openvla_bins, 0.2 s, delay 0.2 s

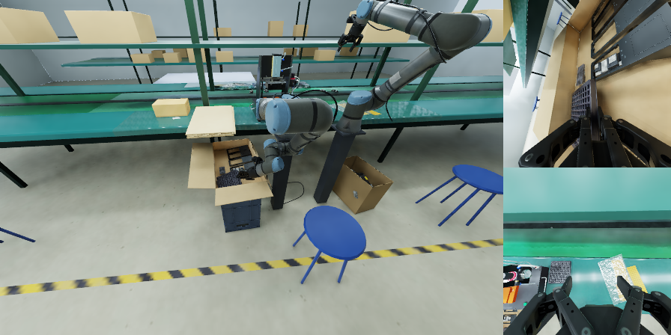R 652 -819 1172, -8 41 91, 99 -8 13, 88. L -83 62 1092, -74 26 62, 66 45 60, 17. Camera 1254, 0 -78 -63

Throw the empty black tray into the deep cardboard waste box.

128 128 128 128 128 128 255 127 124 124 127 124 134 0
